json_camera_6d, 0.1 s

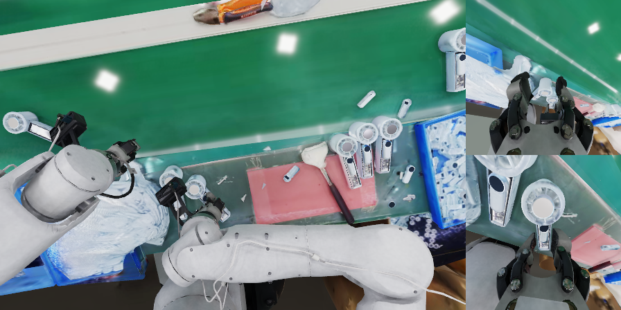R -64 132 743, 0 -19 98, 74 -66 -13, 30. L -247 -4 651, -1 -20 98, 74 -66 -13, 47. Camera 759, 0 20 -98
{"right": {"position": [-0.064, 0.132, 0.743], "rotation": [-0.674, -0.725, -0.142, 0.738, -0.662, -0.129], "gripper": 0.030}, "left": {"position": [-0.247, -0.004, 0.651], "rotation": [-0.669, -0.727, -0.157, 0.744, -0.657, -0.126], "gripper": 0.047}}

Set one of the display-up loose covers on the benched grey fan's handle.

{"right": {"position": [-0.059, 0.135, 0.716], "rotation": [-0.692, -0.707, -0.146, 0.722, -0.678, -0.137], "gripper": 0.042}, "left": {"position": [-0.247, -0.004, 0.651], "rotation": [-0.668, -0.727, -0.158, 0.744, -0.656, -0.125], "gripper": 0.049}}
